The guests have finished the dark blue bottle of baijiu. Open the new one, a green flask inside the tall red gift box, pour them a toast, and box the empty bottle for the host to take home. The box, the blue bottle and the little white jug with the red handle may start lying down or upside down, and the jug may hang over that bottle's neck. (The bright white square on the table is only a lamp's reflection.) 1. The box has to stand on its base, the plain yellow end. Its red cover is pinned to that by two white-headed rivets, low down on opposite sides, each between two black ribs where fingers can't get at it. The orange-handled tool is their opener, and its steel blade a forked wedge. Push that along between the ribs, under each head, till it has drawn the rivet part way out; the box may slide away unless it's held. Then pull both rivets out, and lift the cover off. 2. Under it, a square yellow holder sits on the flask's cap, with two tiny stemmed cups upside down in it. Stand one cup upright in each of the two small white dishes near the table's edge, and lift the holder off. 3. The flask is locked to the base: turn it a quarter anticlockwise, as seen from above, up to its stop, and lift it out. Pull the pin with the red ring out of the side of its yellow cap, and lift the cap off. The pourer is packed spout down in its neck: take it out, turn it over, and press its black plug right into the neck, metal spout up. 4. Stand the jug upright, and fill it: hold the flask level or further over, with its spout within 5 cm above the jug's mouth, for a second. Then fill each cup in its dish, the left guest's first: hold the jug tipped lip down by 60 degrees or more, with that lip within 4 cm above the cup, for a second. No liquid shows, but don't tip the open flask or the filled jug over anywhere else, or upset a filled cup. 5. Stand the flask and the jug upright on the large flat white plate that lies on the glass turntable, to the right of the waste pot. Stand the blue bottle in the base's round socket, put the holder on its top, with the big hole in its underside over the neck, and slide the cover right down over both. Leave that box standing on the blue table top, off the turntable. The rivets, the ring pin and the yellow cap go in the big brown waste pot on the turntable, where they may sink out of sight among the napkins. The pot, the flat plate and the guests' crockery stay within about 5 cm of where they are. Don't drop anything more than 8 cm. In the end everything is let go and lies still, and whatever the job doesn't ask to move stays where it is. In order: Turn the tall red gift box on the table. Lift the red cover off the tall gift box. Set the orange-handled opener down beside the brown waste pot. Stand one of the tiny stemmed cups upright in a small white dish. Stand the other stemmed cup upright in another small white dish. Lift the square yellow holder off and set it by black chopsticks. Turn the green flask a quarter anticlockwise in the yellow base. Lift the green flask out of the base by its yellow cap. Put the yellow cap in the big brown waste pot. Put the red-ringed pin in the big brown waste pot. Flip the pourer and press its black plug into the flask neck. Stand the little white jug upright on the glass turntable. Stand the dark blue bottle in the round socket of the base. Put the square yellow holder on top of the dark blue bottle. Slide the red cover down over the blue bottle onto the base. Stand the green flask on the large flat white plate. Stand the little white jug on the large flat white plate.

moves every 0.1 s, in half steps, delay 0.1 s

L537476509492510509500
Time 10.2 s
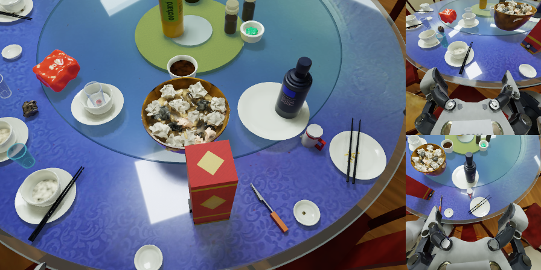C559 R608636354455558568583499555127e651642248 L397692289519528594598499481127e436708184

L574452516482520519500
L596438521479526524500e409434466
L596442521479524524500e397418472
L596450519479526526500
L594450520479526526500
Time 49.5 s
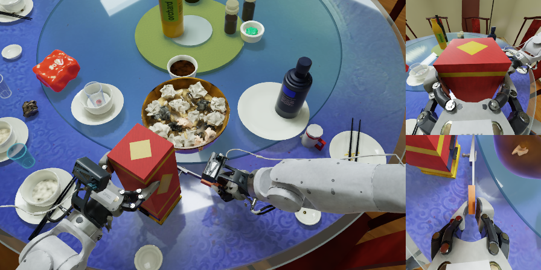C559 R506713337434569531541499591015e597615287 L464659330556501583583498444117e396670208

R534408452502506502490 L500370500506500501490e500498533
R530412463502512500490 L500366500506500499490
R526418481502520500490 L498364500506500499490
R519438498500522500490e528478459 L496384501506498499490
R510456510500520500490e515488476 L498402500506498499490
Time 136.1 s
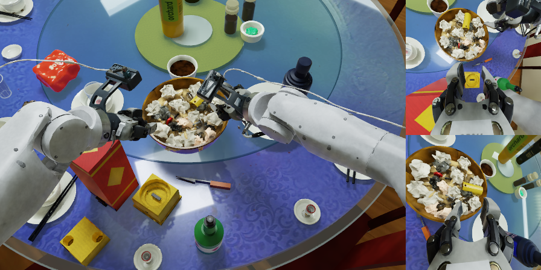C559 R505679382446559560550466579041e590616290 L469660351551567554584476451037e412611243

R494488448491496492500 L512496468503498486500
R494488448491496492500 L508496469505498487500
R496492434486496487500 L509494463507494483500
R494486426486494487500 L506498456506494481500
R493488450491494492500 L508500469505498487500e472530468
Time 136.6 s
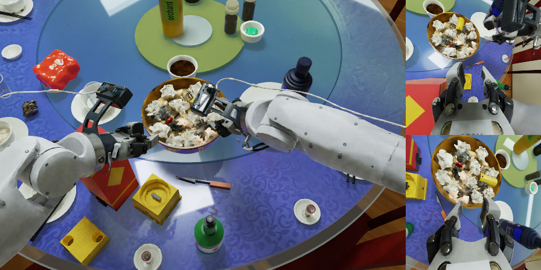C559 R505677368450569552545470584041e592610285 L471659343557557559582466453037e404616234

R493490450491496492500 L502502470505498487500e474536468
R496492436486496489500 L501500465508498481500
R492486423486494487500 L497504461508498479500
R495490450492496490500 L499504471503500486500
R494490448492494490500 L493510472503500486500
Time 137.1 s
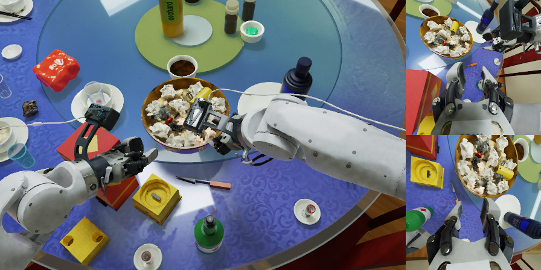C559 R504675352455579541539476589041e592604279 L471659334564544563577457453037e397625222

R496492436486496489500 L488510469505502483500
R492486425486494489500 L482518464504502478500
R493490450491494492500 L488512477501500484500
R493492450492496490500 L486514477501500486500
R496492436488496488500 L485512471503502482500
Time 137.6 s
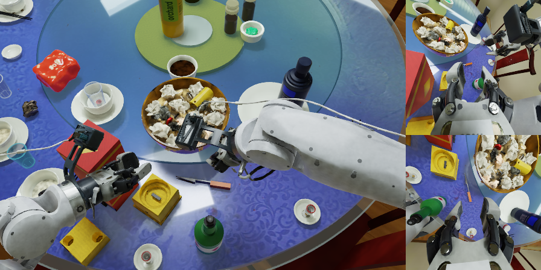C559 R503673338462587530535483592040e591600275 L468660327571531563569448449037e394633214

R494488426486494487500 L478520467504502478500
R496490448491496492500 L486514477503502484500
R495492450491496492500 L484516479501500486500
R496492436486494487500 L483512470503502482500
R493490429486494487500 L477518469502502480500
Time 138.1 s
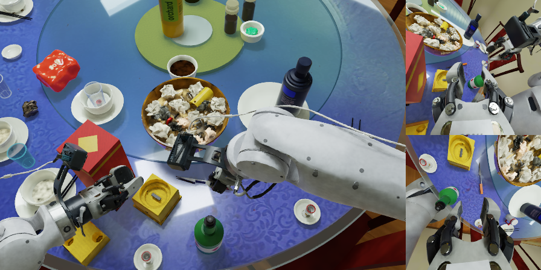C559 R503671321470594518530491595040e589597271 L464663319576517563558440445037e393639206

R493490452491496492500e485486481 L484516479501500486500
R497490461493496493500e489488484 L487514483502500488500
R501494464493498493500 L489510482502502488500
R497492465495498495500 L489512484500500490500
R497494471495498495500 L488508489502500492500
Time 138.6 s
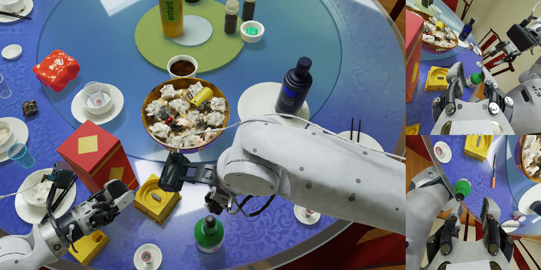C559 R502669310476596510527496596040e586595268 L461666314578507562550434443037e393643201

R499496475495498495500 L492506490502500492500
R498496481 L491508494501500494500
R497496485498498498500 L493508495
R499498485 L495506495499500496500
R499498485496498497500 L495504495
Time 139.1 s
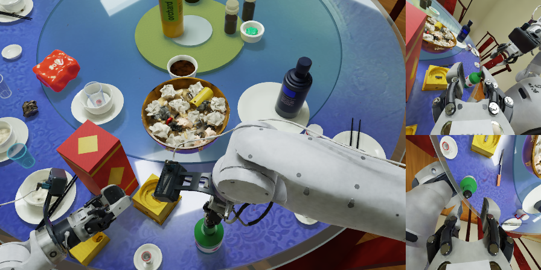C559 R502669305478597507525499597040e585595267 L460666312579502561546433442037e393644199

R499498485 L495504495501498496500
R498498487498500498500 L494504497
R499498494 L496504497463500468500
L498502498426500441500
L500506500411502434500
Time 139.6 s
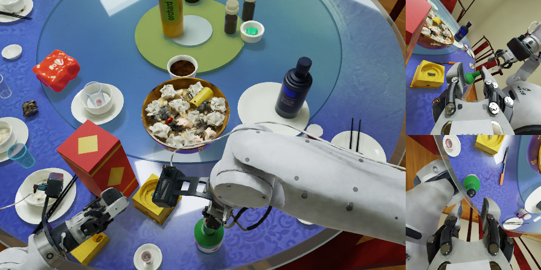C559 R502669303480598505525500597040e584594267 L458667311579499562528412463037e393645199

L502504498411502434500
Re494496491 L500502498452502464500
Re494496491 L502502498489502492500
hold
hold
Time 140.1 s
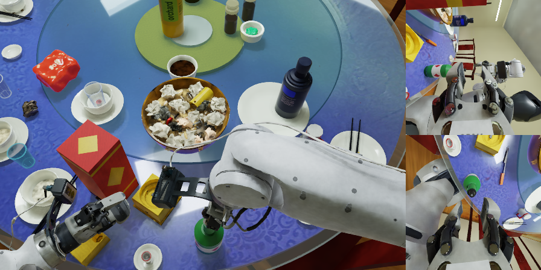C559 R502669303480598505525500597040e583594266 L459667311579500561500400500037e393645199

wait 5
R498520498
R496534497
R501542494498498498500
R501530496
R503524496
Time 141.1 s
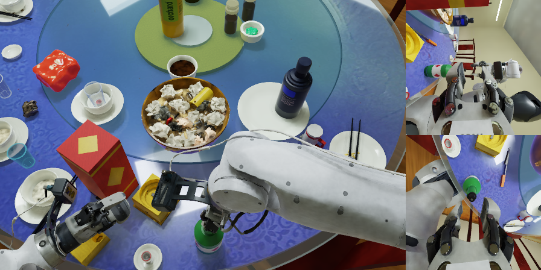C559 R501674303479598505525500597040e583594267 L459667311579500561500400500037e393644199

R502522498
R502522498
R502518498
R502516498
R502518498
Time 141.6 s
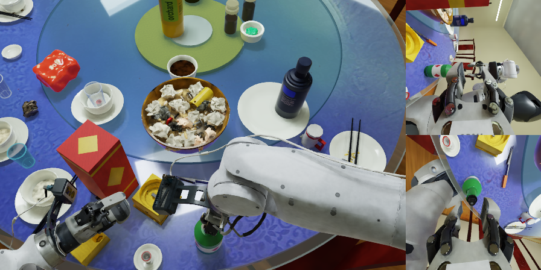C559 R501678303479598505525500597040e582595268 L459667311579500561500400500037e393644199

R502518498
R503516496
R502510498498500500460
R502506498498500500460
R502502498498500500473
